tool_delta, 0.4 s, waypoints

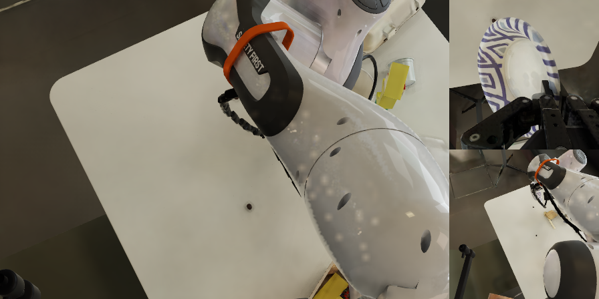R 13 882 545, -42 86 28, -84 -26 -47, 9. Camera 1131, 0 92 40, 100 0 0

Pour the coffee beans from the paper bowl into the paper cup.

R504544539526507487501
